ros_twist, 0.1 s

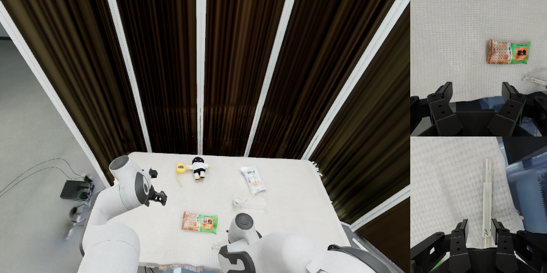R 253 -89 72, 0 0 -100, -96 29 0, 34. L 348 290 286, 3 -22 -97, 1 -97 22, 70. Camera -45 60 1150, 70 3 -72, 6 -100 3

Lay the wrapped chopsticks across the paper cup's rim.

right_twist: {linear: {x: -0.011, y: 0.001, z: -0.029}, angular: {x: 0.00, y: 0.00, z: 0.00}}
right_gripper: {position: 0.034}
left_twist: {linear: {x: -0.003, y: 0.002, z: 0.010}, angular: {x: 0.00, y: 0.00, z: 0.00}}
left_gripper: {position: 0.070}
